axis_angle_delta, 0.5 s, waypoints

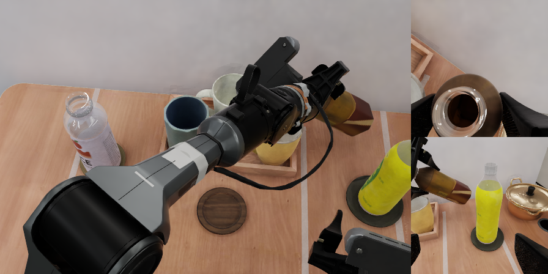R 209 -201 196, 89 -20 -41, -23 -97 0, 99. L 452 -131 162, 67 -43 -61, 32 -57 76, 63. Camera 2 -6 703, 54 8 -84, 14 -99 0

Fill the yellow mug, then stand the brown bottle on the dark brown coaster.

right position: 0.0 0.0 0.0; rotation: 0.10 -0.28 0.95 0.4; gripper: 10.0
left position: -1.9 -0.8 2.0; rotation: 0.75 -0.06 -0.66 32.5; gripper: 2.2
